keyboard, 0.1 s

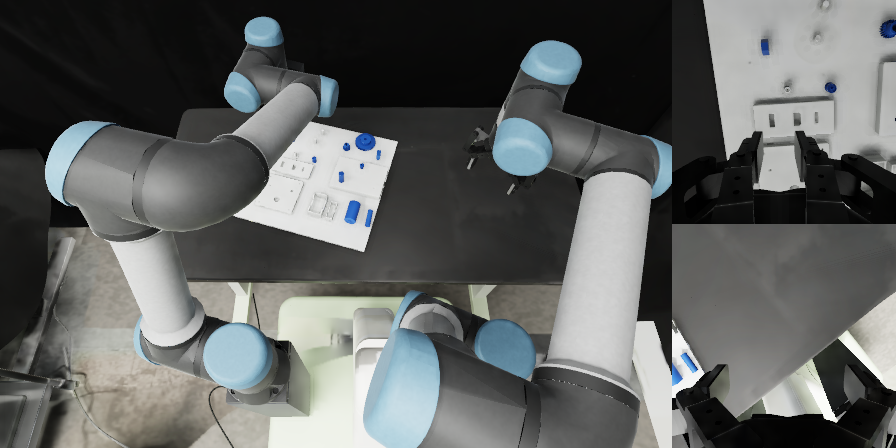R 300 715 477, 0 100 -1, 75 -1 -67, 85. L -165 859 746, -1 100 0, 94 1 -35, 25. Camera 1025, -2 89 46, 100 2 0

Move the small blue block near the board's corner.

L> d4 f17 w19 q1 x1
